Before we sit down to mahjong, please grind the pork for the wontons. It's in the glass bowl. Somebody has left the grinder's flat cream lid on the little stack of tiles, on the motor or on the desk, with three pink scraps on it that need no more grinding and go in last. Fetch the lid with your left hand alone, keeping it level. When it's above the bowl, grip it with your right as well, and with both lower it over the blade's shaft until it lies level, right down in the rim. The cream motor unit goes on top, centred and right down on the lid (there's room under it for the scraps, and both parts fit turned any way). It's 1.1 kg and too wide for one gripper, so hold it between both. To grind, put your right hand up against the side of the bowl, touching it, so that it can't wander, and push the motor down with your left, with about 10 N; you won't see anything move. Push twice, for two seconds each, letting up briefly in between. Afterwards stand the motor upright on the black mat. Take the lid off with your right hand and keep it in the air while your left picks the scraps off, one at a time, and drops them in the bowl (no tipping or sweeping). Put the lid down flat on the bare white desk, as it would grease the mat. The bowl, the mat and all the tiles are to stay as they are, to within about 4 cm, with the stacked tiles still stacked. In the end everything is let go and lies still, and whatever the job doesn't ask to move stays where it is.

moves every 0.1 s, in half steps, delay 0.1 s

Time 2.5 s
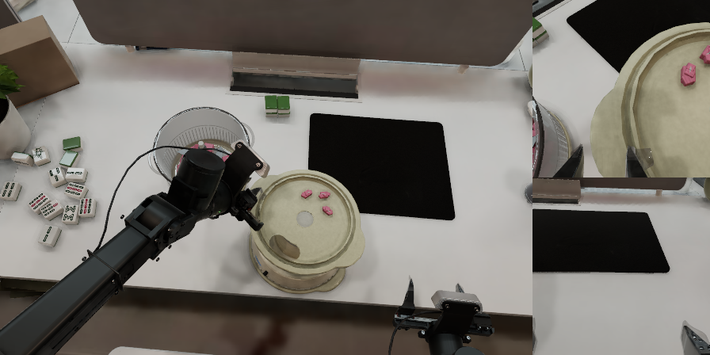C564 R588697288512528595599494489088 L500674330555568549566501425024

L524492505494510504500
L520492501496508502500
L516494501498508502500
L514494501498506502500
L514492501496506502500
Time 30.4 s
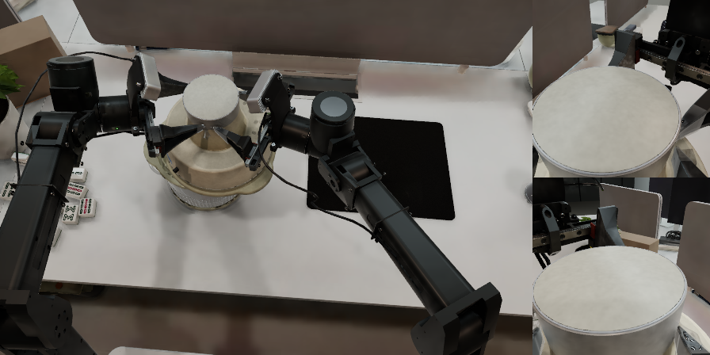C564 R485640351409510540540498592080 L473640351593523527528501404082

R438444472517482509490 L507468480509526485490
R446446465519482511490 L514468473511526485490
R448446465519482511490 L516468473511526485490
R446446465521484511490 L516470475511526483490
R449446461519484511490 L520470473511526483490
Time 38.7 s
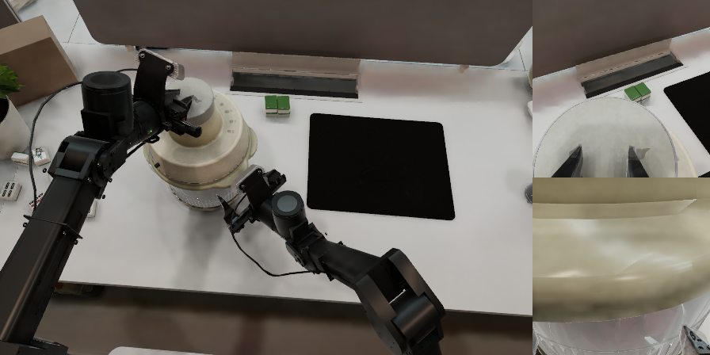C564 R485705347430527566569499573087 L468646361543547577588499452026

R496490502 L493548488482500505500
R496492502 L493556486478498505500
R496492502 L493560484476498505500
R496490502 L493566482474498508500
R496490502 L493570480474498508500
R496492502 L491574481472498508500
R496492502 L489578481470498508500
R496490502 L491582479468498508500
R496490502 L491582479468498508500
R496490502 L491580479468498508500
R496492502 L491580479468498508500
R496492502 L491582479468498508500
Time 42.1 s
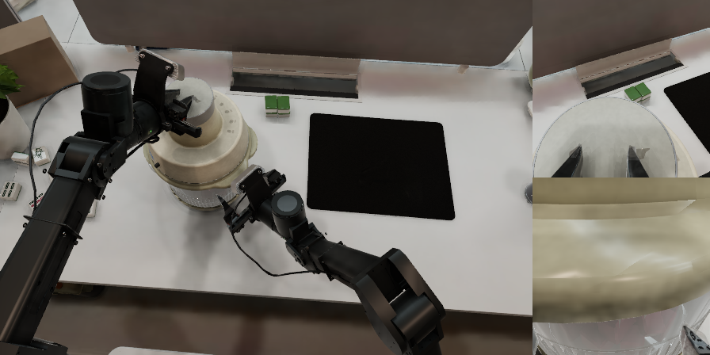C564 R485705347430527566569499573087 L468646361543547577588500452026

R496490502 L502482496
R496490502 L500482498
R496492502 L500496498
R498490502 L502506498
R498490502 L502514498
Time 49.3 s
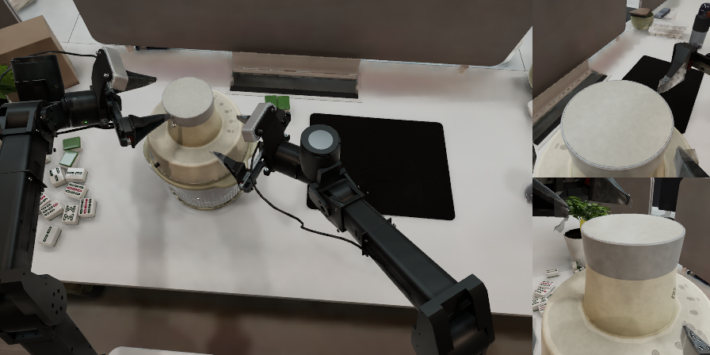C564 R484656350411512545545498589087 L457645358588529538540501408085

R485494523 L497500490500516494500
R489494519498496500500 L497502490498514494500
R493496516 L499500490498512494500
R495498512496496498500 L499498490498510494500
R497502512 L501496490500510494500
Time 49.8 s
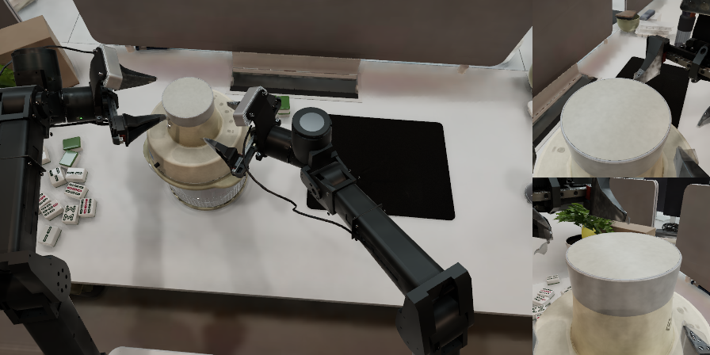C564 R481654355410511542542498591087 L455645359591528532533501406085

R497502510498496498500 L501496490500508494500
R497502510 L501498490498508494500
R495500510 L499496490498508492500
R498502506 L501496490498506492500
R502506502 L502496494500504496500
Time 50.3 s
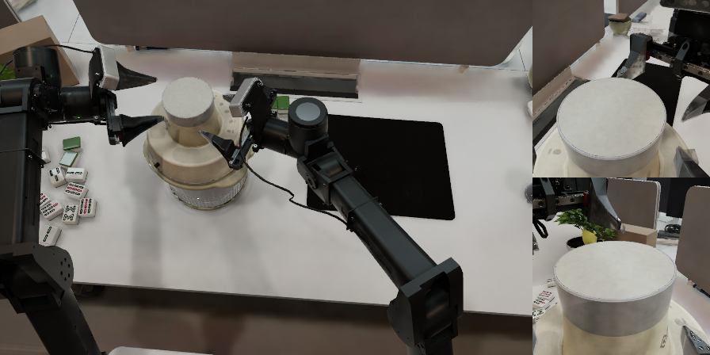C564 R479652357409511541541498591087 L455645358592526528529500404085

R504506502 L502496496
R504506502 L502496496
R504506502
R504506502
R502504500
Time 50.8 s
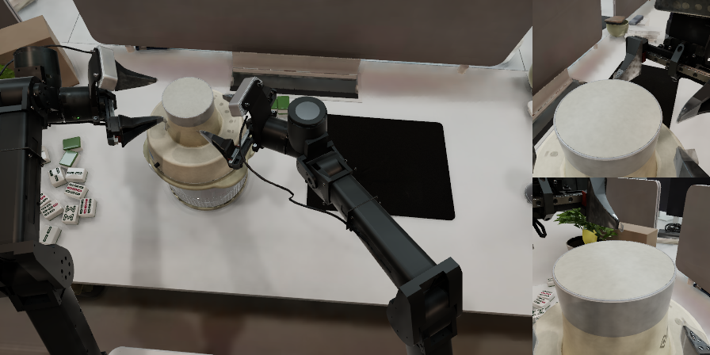C564 R479653357409511541541499591087 L455645358593525527528500404085

hold
hold
hold
R494500504 L504512502
R486500507 L506522504
R481502511 L514528507
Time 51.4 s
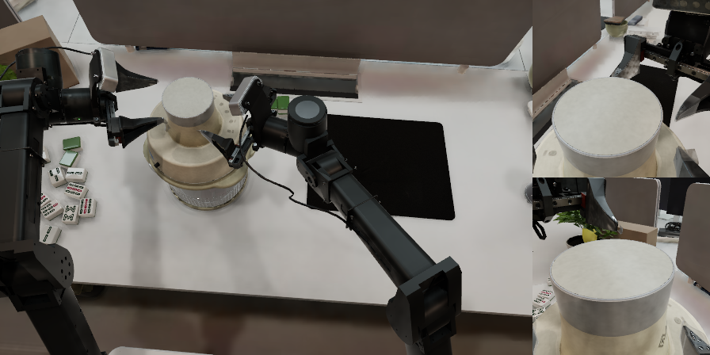C564 R479653358409511540541499591087 L455648358593525526528499404085

R477502511 L521526509
R479502509 L523520509
R483500509 L521516511
R486500507 L517508509
R490500505 L512504507
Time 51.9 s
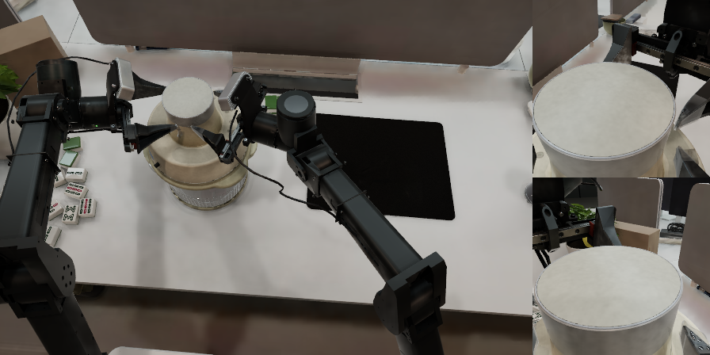C564 R474653361409512540540499592087 L460654359594524525526499404085

R490500499500500502483 L510498503502498502486
R488500493500498502483 L510494499502500500486
R483498487500494502491 L514492495500502500491
R477498479500492502491 L519490491502506498492
R468500470500488502491 L527486486502508496492
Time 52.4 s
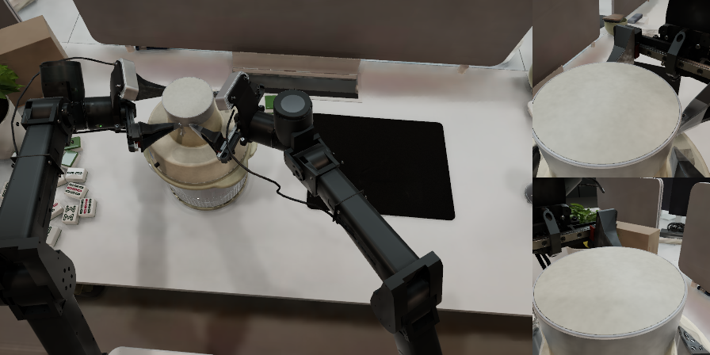C564 R474653361409512540540499592080 L461654360594524526527499404079

R459500460500484502490 L537482482502512494492
R461486460504484504490 L537474480503514492490
R463474458506484506490 L537466478505516490490
R463462458510484507490 L536460474507516488490
R463452456515482509490 L538452472509518485490
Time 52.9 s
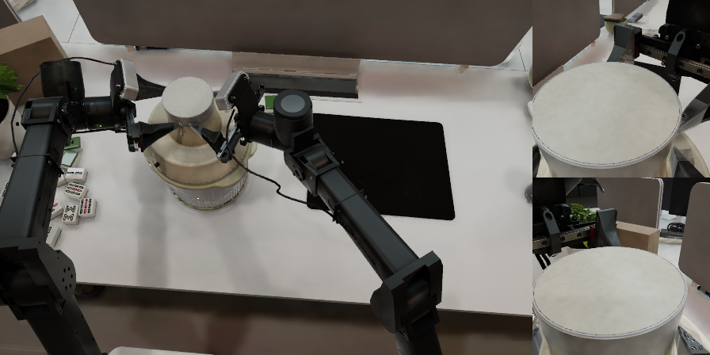C564 R474653361409512540540499592080 L461654360594524526527499404079

R465440454517482511490 L540444469513520485490
R465428452521482513490 L540438463515522483490
R465418450521482513490 L540428463515524483490
R467408448521482513490 L540416461515524483490
R467406448521482513490 L542414459513524481490
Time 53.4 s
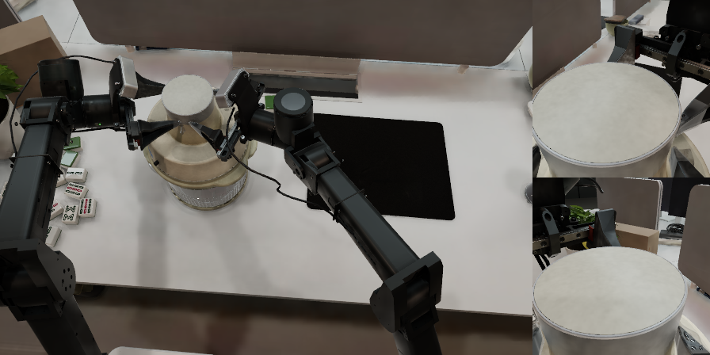C564 R474650361409510540540498592080 L461650360593523527528500404079

R467412448519482511490 L542422461511524481490
R465422450519482511490 L540432461511524483490
R465432450519482513490 L540440461513524483490
R465444452517482511490 L540452463509524483490
R465446452517482511490 L540456463509524483490
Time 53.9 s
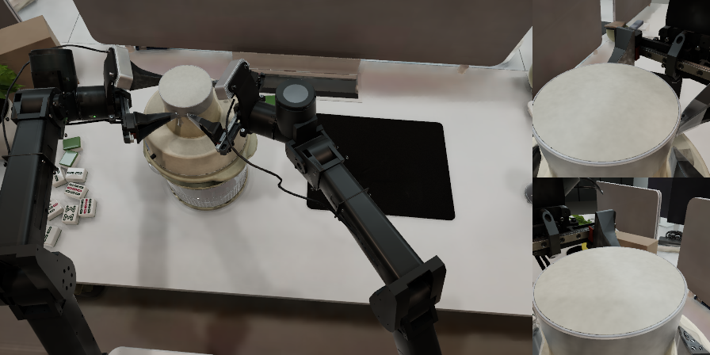C564 R474646361409510540540498592080 L461646360594523527527501404079

R465444450519482511490 L540452463511524483490
R465442450519482511490 L540452463511524483490
R465442452519482511490 L540452463511524483490
R465442452519482511490 L540452463511524483490
R465442450519482511490 L540450461511524483490
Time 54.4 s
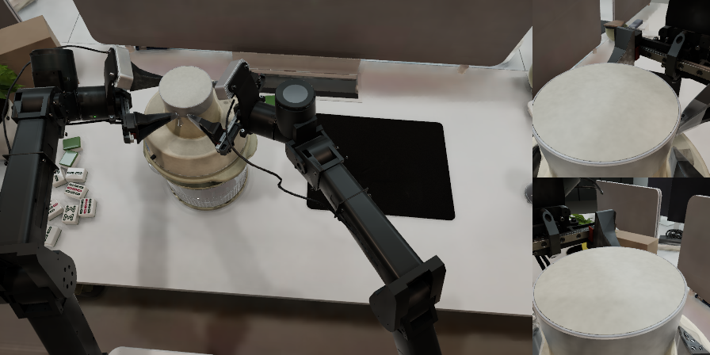C564 R474646361409510540540499592080 L461647360594523526527500404078

R465442450519482511490 L540450461511522483490
R465442452519482511490 L540450463511522483490
R465440452521482511490 L540450463513522483490
R465438450521482511490 L540448463513524483490
R465438450521482513490 L540446463513524483504
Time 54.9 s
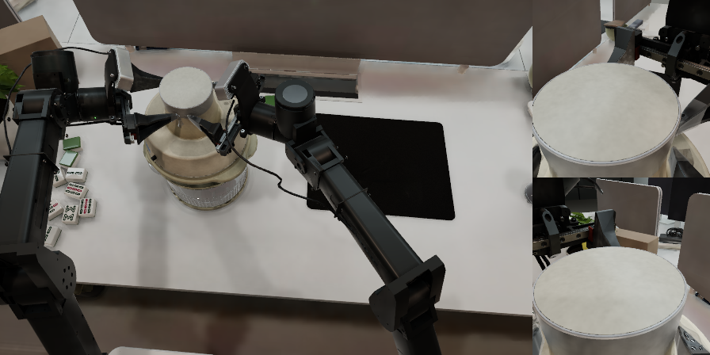C564 R474647361409511540540499592080 L461647360594523527527499404078

R465438450521482513490 L540446461513524483500
R465438450519482511490 L540448461511524483490
R465438450519482511490 L540448461511524483490
R465440450519482511490 L542448461511524483504
R465440450519482511490 L542450463511524483500
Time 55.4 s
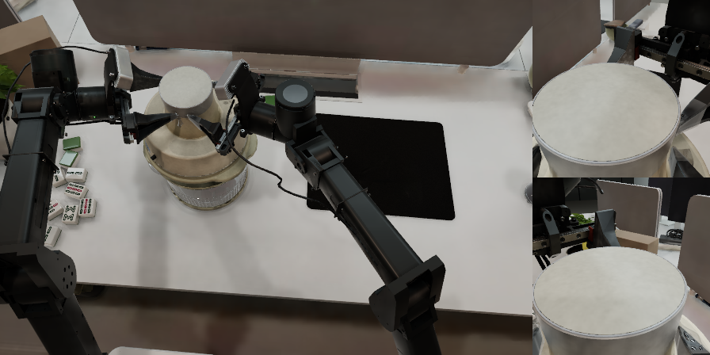C564 R474646361409510540540499592080 L461647360594523527527500404078

R465440452519482511490 L540450463511524483490
R475436451519482511490 L550444461513524483490
R485432453519482511490 L560438460513524483504
R503428454519482509490 L578434461513524485500
R515424453519482509490 L592428458515526487500
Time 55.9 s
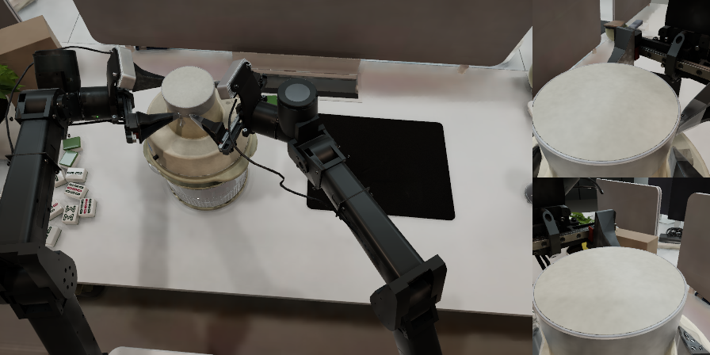C564 R477646361409511540540500592080 L463647360594523526527499404078

R529426452518482507490 L605430455515526487500
R539430453518482505490 L615436455515526489500
R543436457518482503490 L622438456517526489500
R543438457518482503490 L622440456519524489500
R527440456518482505490 L603440455519524489500
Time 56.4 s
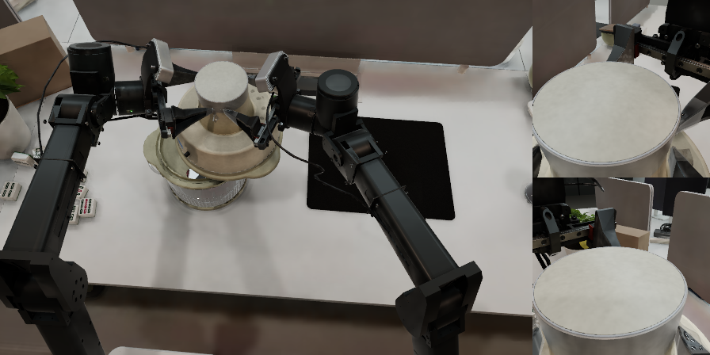C564 R494643362409514539540499592080 L480644361594523526527498404078

R527444456518480503490 L605440455519524489500
R531446458518480503490 L609440455519524489500
R527448458516480503490 L607442455521524489500
R530454460516482501490 L608444457521524489500
R534458462514482501490 L614446457521524487500
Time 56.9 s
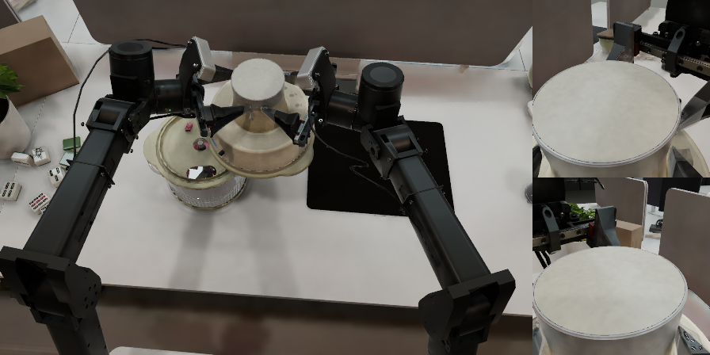C564 R509642362409516539539498592080 L496643361594523526528498404077

R528456460514480501490 L607444455521524487500
R528460462514480501490 L607444455521524487500
R530462462514480501490 L611444455523524487500
R524462460514478503490 L605444455525522486500
R524468460514478503490 L607448453523522487500
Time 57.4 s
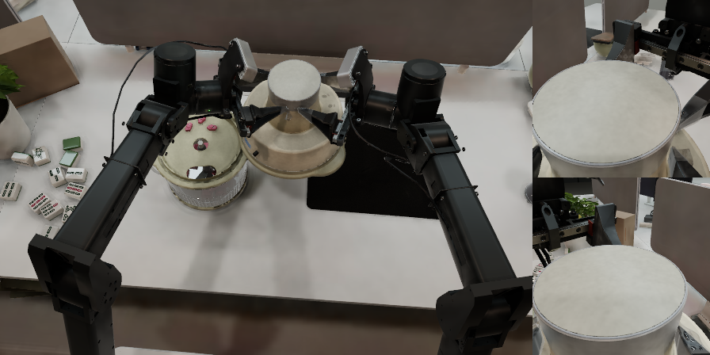C564 R526643363410519539539498592080 L513645362594522526528498404077

R526474462512478503490 L609450453523522487500
R520474461512478503490 L603450454523522485500
R520480461512476503490 L603456452523522485500
R520488465512476503490 L605460451525520484500
R514486463512474505490 L601458452525520484500
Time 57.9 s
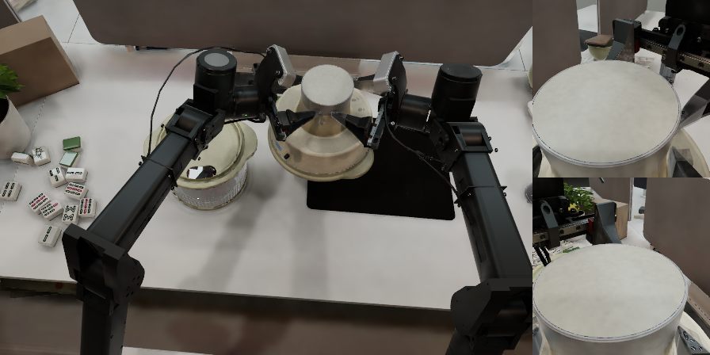C564 R542648363411522539540497592080 L528649362594521526527498404077

R512494465510474505490 L599466454523520485500
R510502467508474507490 L597474454523520483500
R500498466509474509490 L589468452523518483500
R498500468511474509490 L589470452525518482500
R498506470511474509490 L591476452525518482500
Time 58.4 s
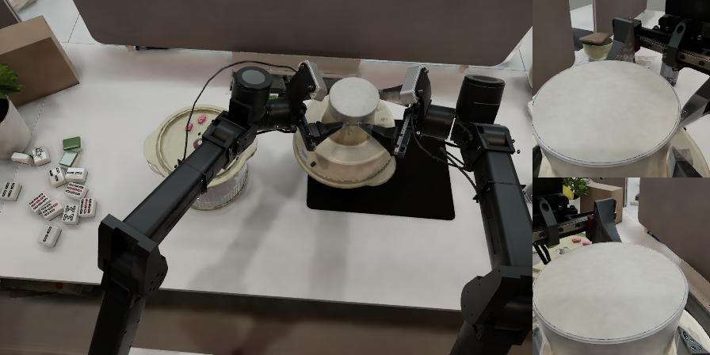C564 R554657364412525539540497592080 L541659363595520526527498404077

R488496469511474511490 L579466451525518482500
R486496469509474513490 L579468449523518483500
R490498473511474515490 L583468449525520480500
R494506472509474515490 L589476450525520480500
R490508473509476517490 L585476449525520480500
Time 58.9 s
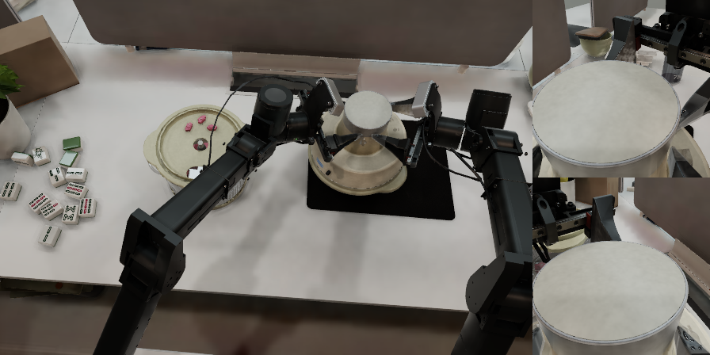C564 R563668364412528539540497592080 L549670364595519526527498404077

R478498473511476517490 L575468447525520480500
R472492476511476519490 L567462448527518478500
R458490477511476519490 L557460448525518480500
R450490475509476519490 L547460447525518480500
R444486475509476519490 L543456449525518480500
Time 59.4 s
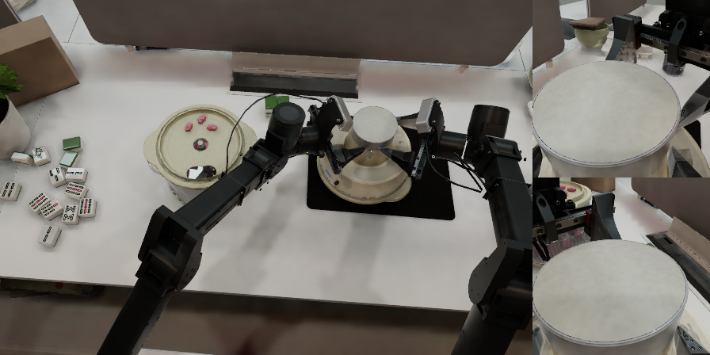C564 R569681364413530539540497591079 L555683364595519526527498404077

R444484477511476519490 L543452449525518480500
R446478477511476519490 L543446449525518480500
R446474477511476519490 L543444451525518480500
R446468477511476519490 L545436451525518480500
R446464477511476519490 L545434451525518482500
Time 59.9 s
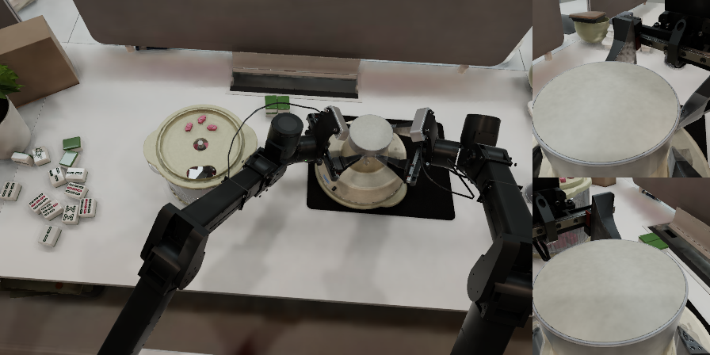C564 R569687364413530539540497591079 L555689364595517526527499404077

R447472479507478518490 L543446449519518485500
R449480479503480516490 L543458451515518489500
R449486481501482514490 L543470449511518491500
R451492481499484512490 L541480449506518494500
R451494483499484510490 L541490451502516496500
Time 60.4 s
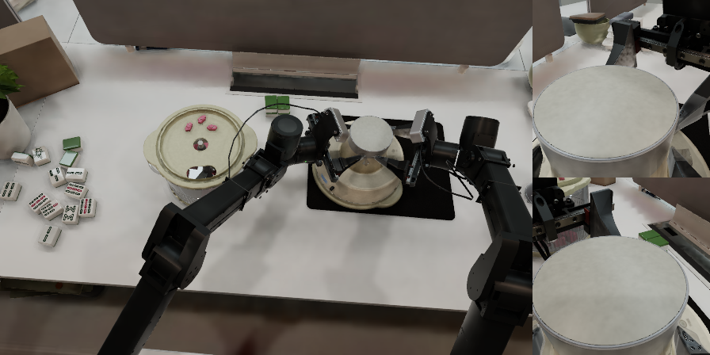C564 R569689364413530539541499591079 L555690364595517526527500404077

R451498485498486508490 L539498451500516496500
R461498488498488506490 L532498462500512498500
R471500492498492504490 L524496472500508498500
R484504495498496500514 L513500487500502498514
R498508500498500498510 L502500504500496500512
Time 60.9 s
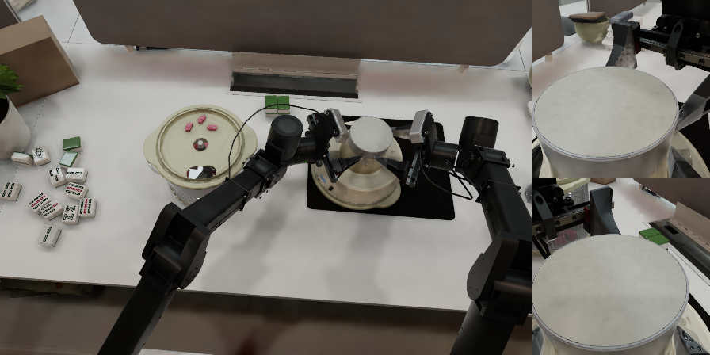C564 R569689364413531539541499591080 L555690364595517526526500404078

R496508500498500498507 L502500502500496500508
R500506498 L500498504
R509494491 L488486503
R521486487 L478476497
R527460484 L472446496
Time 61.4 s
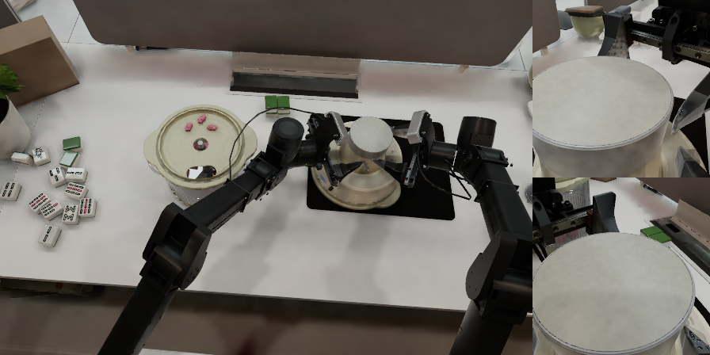C564 R570689364414532539541499591086 L554693362595521525526498403087

R525440482 L470414500506496496500
R511440483 L478418501506496496500
R501450484 L488440501
R497470488 L494470502
R495482490 L498480502
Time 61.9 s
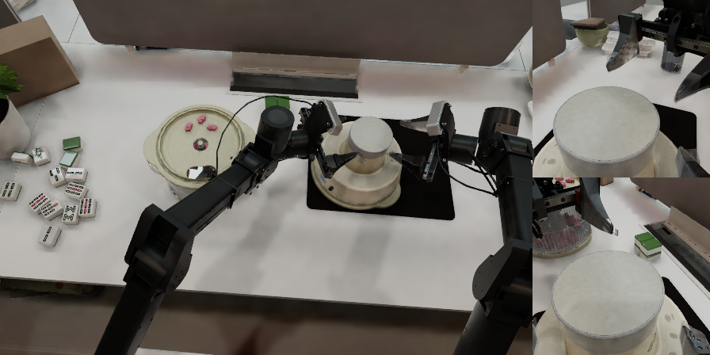C564 R575680363414533539541499591086 L550681362595519526526499404087

R496488492 L500478502
R494488494 L500476504
R494490494 L500482504
R496490494 L500490504
R496490494 L500494502
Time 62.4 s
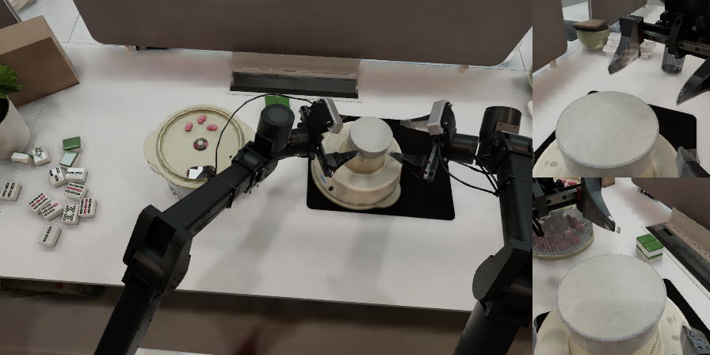C564 R574679362414532539541500591086 L550679362595518527527499404087

R498494496
hold
hold
hold
hold
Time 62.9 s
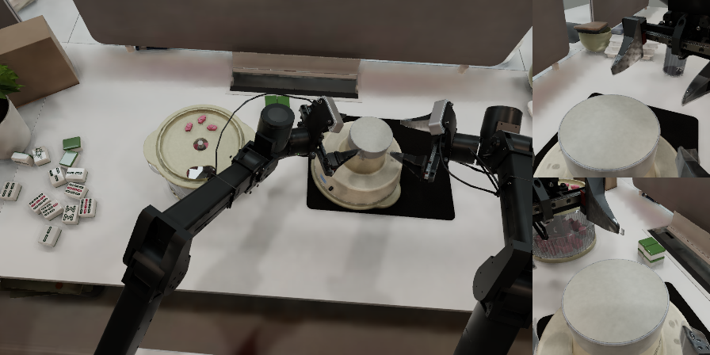C564 R574678362413532538540500592086 L550678362595518527528500404087

R490488497498504498500 L488498497498496502500
R482476495498508498500 L473496492498492504500
R470456496500514494500 L455490489497486508500
R462448496500520494500 L441486488497482510500
R456448495498524494500 L433488486495480512500
R454450495498524494500 L431492486495480512500
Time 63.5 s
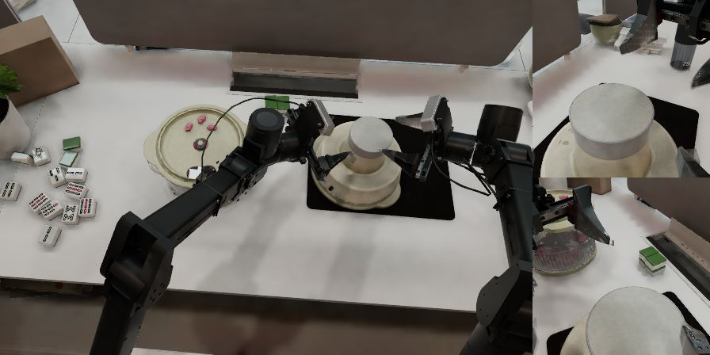C564 R565668358418534545548499588086 L540674358590524537538499407087

R458456495496524494500 L437498486493482512500
R451472491496526494487 L435498484493480514489
R445486487496528494487 L431498482491480515489
R443488488496526496492 L431498484491480513493
R447502491498526496486 L431500484491480513487
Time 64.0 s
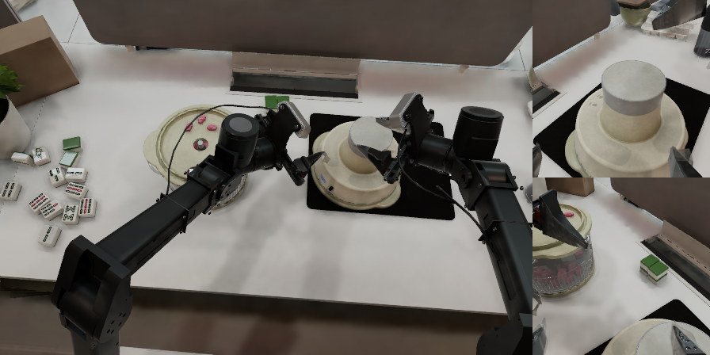C564 R550661352427539555560500580074 L524670353581533549552500415077

R447520493498528496487 L431502482489478515488
R448530497498528496494 L431500482489478513494
R444526507500528496487 L431500482487480513488
R445522519500528498488 L429502480487480513489
R445522521500528498494 L431502480485480513494
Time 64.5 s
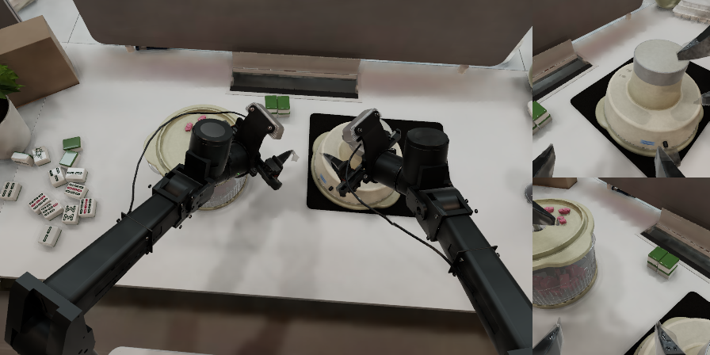C564 R536667349437544564571500570054 L510666349569542558564501423058

R446522529498528498487 L431502480485478511488
R444526538498528498487 L429504478485478511488
R446524541498528498493 L429504478485478511494
R445516544500530498487 L431504480485480511488
R445512544498530498488 L429504478483480511489
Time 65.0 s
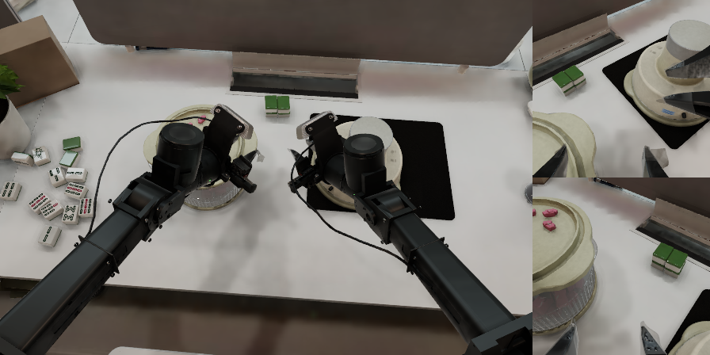C564 R518674354450548572582500557033 L492662344554552566577501436039

R444514540498528498494 L429506478483478509494
R444514538496528498500 L431502478483478509500
R444514536496528498500 L431498478485480509500
R448510531496528500500 L435500480484480507500
R471508522498522500500 L457504487486486505500
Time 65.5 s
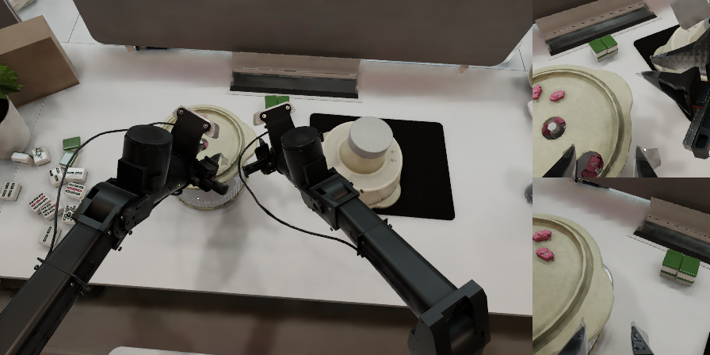C564 R501676361463552577590501544027 L476659339540561568586500449034

R481506519498520498500 L465506488488490505500
R479500521500518498500 L467506488488490505500
R479502519500518498500 L467504490490490505500
R481506513500514500500 L471504492492492502500
R489504513500514500500 L476506494492492502500
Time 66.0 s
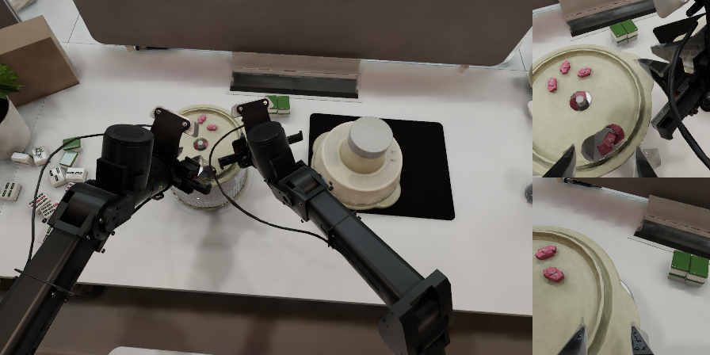C564 R494677363469554578593501537027 L469657337534565568589500455034

R493500514502514500500 L482506493492494502500
R493500512502512498500 L484506495492494502500
R493502512502512498500 L484506495492494502500
R495502512500512498500 L484506495494494502500
R497502512500512500500 L484506495494496502500
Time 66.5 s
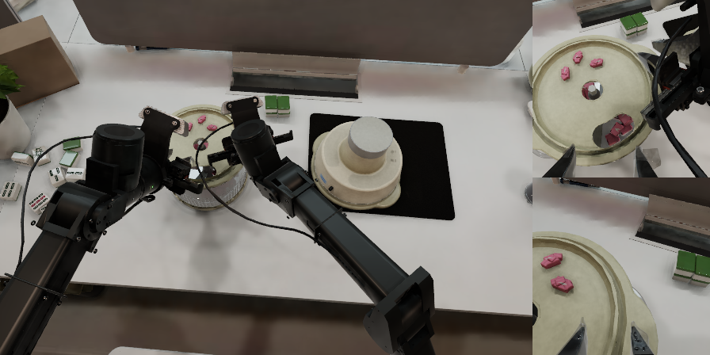C564 R490677364472555579595501533027 L466657335530568567591500459034

R501502510502510500500 L488508499494496502500
R504502508504508500500 L494510500
R506500508504508500500 L498510500
R506500508504508500500 L498510500
R506496508504506500500 L498510500
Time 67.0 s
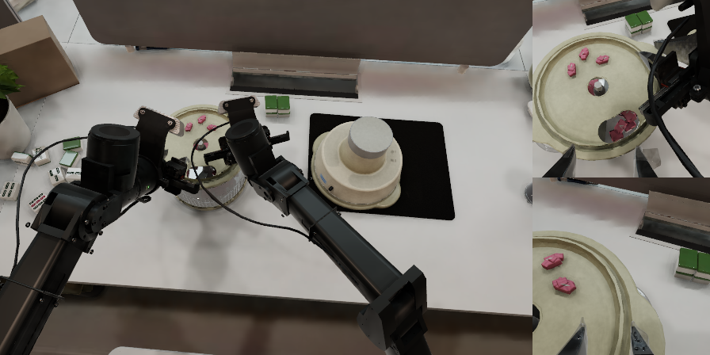C564 R489678364474556579595501531027 L464656335529568567592500461034

R507496510504506500500 L500508500
R504498508504506500500 L498506500
R502498506 L500502500
hold
hold
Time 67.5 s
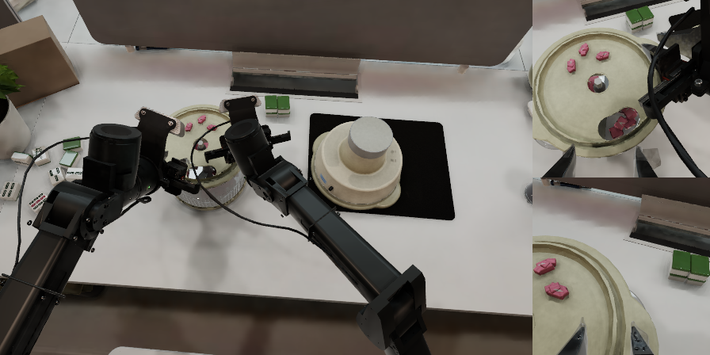C564 R490678365476554580596500528027 L464657335528569566592500461034

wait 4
R498510508
R495522516
R495534520
R495538522
R497532518
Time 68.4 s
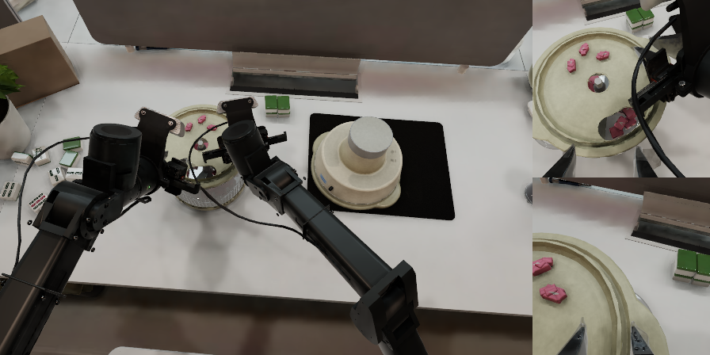C564 R489682368477554581596500528027 L464657335528570566592500461034

R499528512
R498520506
R498520502
R498514500498496500473
R498508498498496500473
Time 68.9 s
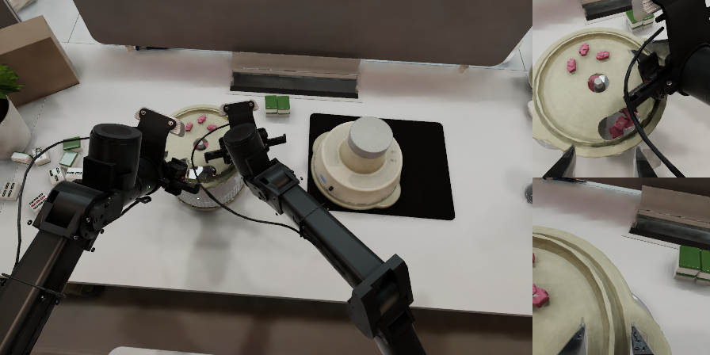C564 R489687370477553581596500527020 L464657335528570566592500461034

R500508498498498498487
R500508498498498498494
R502508498498498498494
R502508498498498498494
R500498498
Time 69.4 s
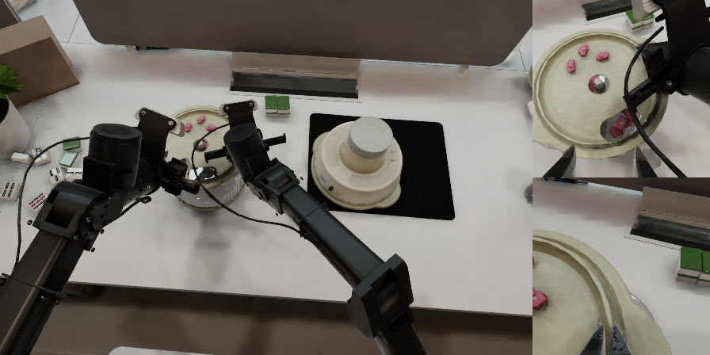C564 R489687371476553581596501527006 L464657335528570566592500461034

R500486496
R502480496
R500474498
R498466498
R500460500
